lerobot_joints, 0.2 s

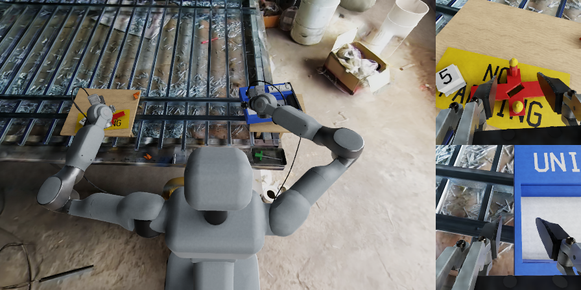R joints 43 43 -78 95 131 -31 42, 664 -160 199, 61 12 -79, 19 -98 0, 45. L joints 11 -15 17 -88 -112 38 -48, 607 591 185, 61 32 -72, 47 -88 0, 50. Camera -197 8 1206, 51 -1 -86, 2 -100 3
{"right_j1.pos": 42.8, "right_j2.pos": 43.1, "right_j3.pos": -77.8, "right_j4.pos": 95.1, "right_j5.pos": 130.9, "right_j6.pos": -31.5, "right_j7.pos": 42.3, "right_grip.pos": 45, "left_j1.pos": 10.8, "left_j2.pos": -14.9, "left_j3.pos": 16.6, "left_j4.pos": -88.2, "left_j5.pos": -112.5, "left_j6.pos": 37.9, "left_j7.pos": -48.2, "left_grip.pos": 50}

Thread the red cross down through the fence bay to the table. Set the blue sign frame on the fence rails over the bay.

{"right_j1.pos": 42.8, "right_j2.pos": 43.1, "right_j3.pos": -77.8, "right_j4.pos": 95.1, "right_j5.pos": 130.9, "right_j6.pos": -31.5, "right_j7.pos": 42.2, "right_grip.pos": 43, "left_j1.pos": 10.7, "left_j2.pos": -15.0, "left_j3.pos": 16.6, "left_j4.pos": -88.0, "left_j5.pos": -112.4, "left_j6.pos": 37.9, "left_j7.pos": -48.2, "left_grip.pos": 48}
